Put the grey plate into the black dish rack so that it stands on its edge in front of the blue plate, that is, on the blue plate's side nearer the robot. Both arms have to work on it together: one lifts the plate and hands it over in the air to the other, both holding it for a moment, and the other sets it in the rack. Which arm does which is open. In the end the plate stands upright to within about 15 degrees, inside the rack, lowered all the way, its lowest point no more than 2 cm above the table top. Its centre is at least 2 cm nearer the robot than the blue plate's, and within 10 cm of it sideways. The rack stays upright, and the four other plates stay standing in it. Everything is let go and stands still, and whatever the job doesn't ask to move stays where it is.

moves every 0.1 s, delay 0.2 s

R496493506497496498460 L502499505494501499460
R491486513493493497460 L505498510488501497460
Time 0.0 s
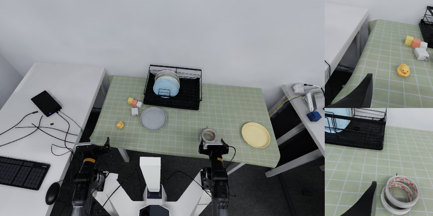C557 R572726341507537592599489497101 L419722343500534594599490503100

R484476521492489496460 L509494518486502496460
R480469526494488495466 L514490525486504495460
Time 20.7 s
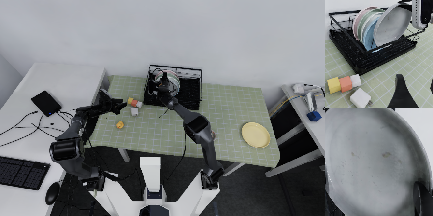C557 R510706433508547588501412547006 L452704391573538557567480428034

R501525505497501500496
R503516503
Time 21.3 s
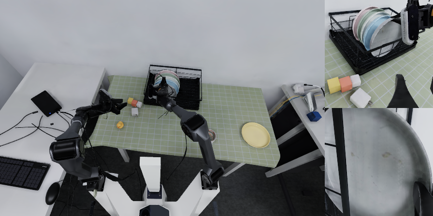C557 R509718434507550586501414550006 L452704391573538557567480428034

R505510500
R504509500
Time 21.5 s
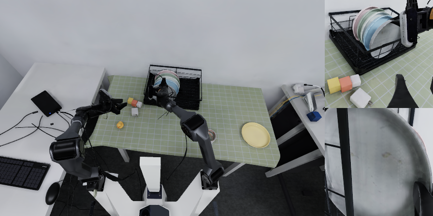C557 R509720434507550586501413550006 L452704391573538557567480428034

R504509500
R504506500
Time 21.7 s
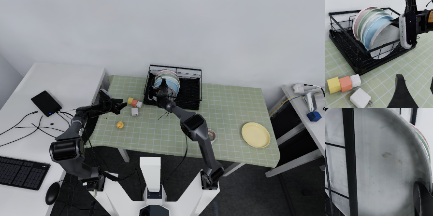C557 R509722434507550586501413550006 L452704391573538557567480428034

R504504500
R504502500
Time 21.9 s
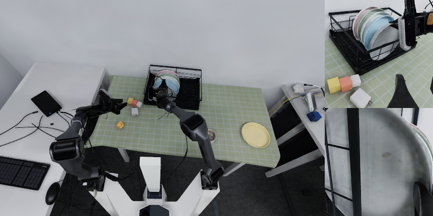C557 R508723434507550586501413550006 L452704391573538557567480428034

R504502500
R504502500
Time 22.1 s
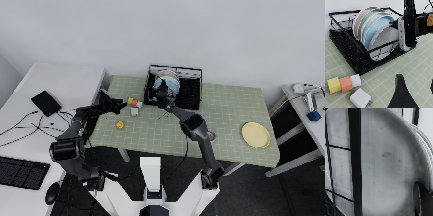C557 R508723434506550586501413550006 L452704391573538557567480428034

R504502500
R504502500
R504501500
R504501500
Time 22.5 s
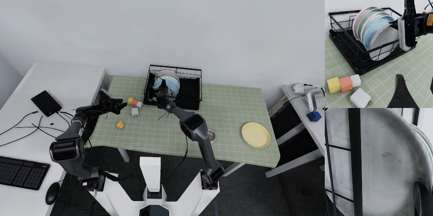C557 R508723434506550586502413550006 L452704391573538557567480428034

R503501500
R503501500
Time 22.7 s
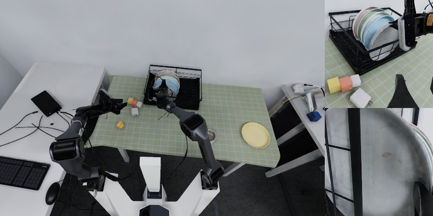C557 R508723434507550586502413550006 L452704391573538557567480428034

R503501500
R503501500
R503501500
R502501500
R502501500
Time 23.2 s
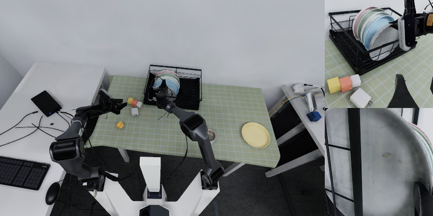C557 R509723434507550586502413550006 L452704391573538557567480428034

R502501500
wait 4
R500500500500500500526
R500500500500500500526
R497498496500499501517
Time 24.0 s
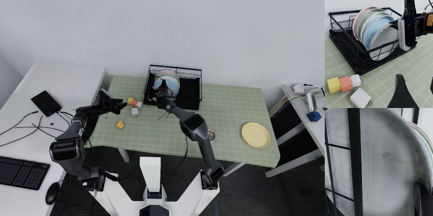C557 R509723434508550586502413550009 L452704391573538557567480428034

R492496491
R490491483500498502500
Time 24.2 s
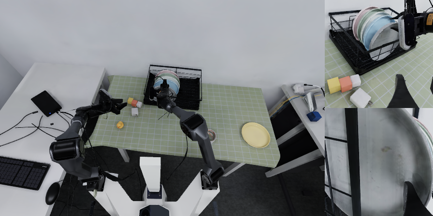C557 R511723435510550586501413550029 L452704391573538557567480428034

R488484479501498503500
R487477473501498503500
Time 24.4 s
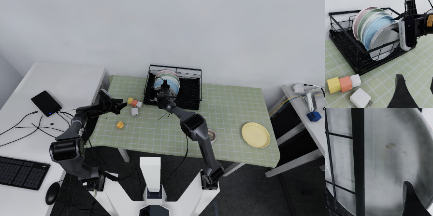C557 R512724433511550586500414551030 L452704391573538557567480428034

R486474470501498503500
R487473469501498503500
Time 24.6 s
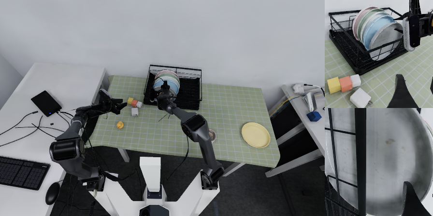C557 R512722430511550586500414550030 L452704391573538557567480428034

R488474469500498504500
R490482478500498504500
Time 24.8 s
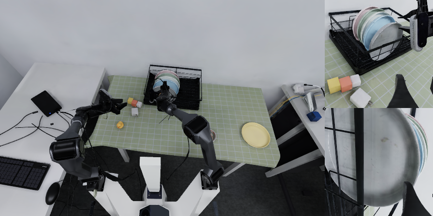C557 R511717426511549586500413550030 L452704391573538557567480428034

R491490487499498503500
R491496493499498503500
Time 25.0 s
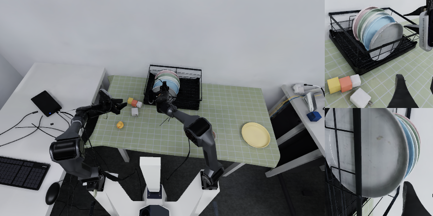C557 R510713422510549587500413549030 L452704391573538557567480428034

R492499495499499503500
R491498495500499503500
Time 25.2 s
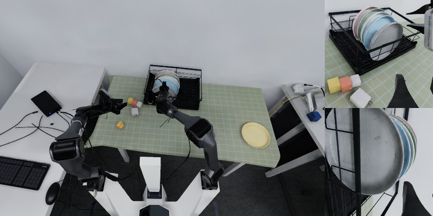C557 R510712420510549587500413549030 L452704391573538557567480428034

R491498495500498503500
R493498496500499503500
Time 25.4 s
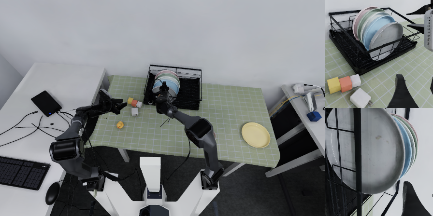C557 R510712420510549586500413549030 L452704391573538557567480428034

R494498497
R496499499
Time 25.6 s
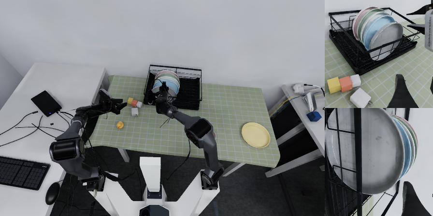C557 R509712420510549587500413549030 L452704391573538557567480428034

R497500500
R498499501
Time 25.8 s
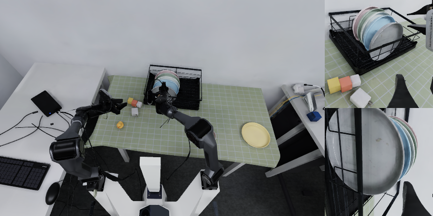C557 R509712419509549586501413550030 L452704391573538557567480428035

hold
hold
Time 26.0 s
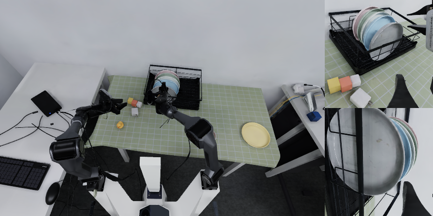C557 R508712419509550586501413550030 L452704391573538557567480428035

hold
hold
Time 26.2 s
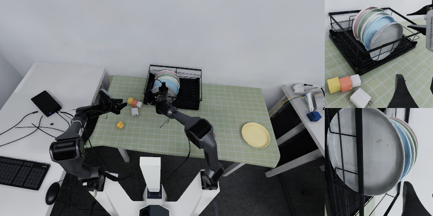C557 R508712419509550586502413550030 L452704391573538557567480428034

hold
hold
hold
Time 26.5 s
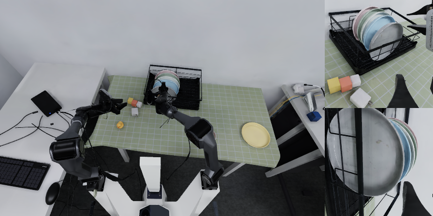C557 R508712419508550586502413550030 L452704391573538557567480428035

hold
hold
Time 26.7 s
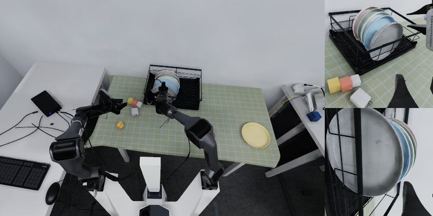C557 R508712419508549587502413549030 L452704391573538557567480428034

hold
hold
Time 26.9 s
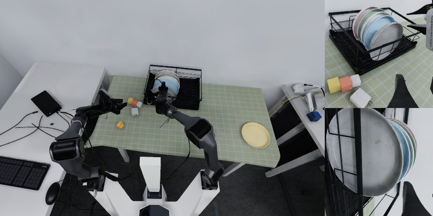C557 R508712419508549587502413549030 L452704391573538557567480428034

hold
hold
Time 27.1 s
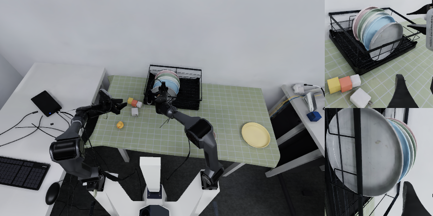C557 R508712419508549587502413549030 L452704391573538557567480428035

hold
hold
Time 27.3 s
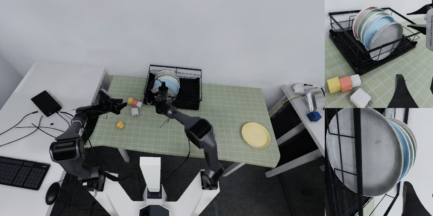C557 R508712419508549587502413549030 L452704391573538557567480428034

done
